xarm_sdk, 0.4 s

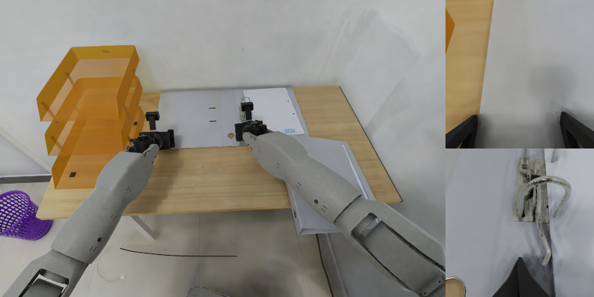R 727 153 17, 67 27 -69, 39 -92 2, 0. L 599 464 14, 71 23 -67, 33 -95 1, 77. Base. Head 16 55. Camera 139 73 694, 56 17 -81, 27 -96 -1
right.set_servo_cartesian([727.4, 153.0, 17.1, 178.3, -46.5, 24.4])
right.set_gripper_position(0)
left.set_servo_cartesian([598.8, 464.1, 14.1, 178.8, -48.2, 20.0])
left.set_gripper_position(727)
base.move(0.0, 0.0, 0.0)
head.move(15.7, 54.7)

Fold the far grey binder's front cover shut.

right.set_servo_cartesian([715.0, 163.1, 4.4, 179.9, -44.8, 24.6])
left.set_servo_cartesian([600.0, 437.8, 9.3, 175.0, -47.0, 20.6])
left.set_gripper_position(722)
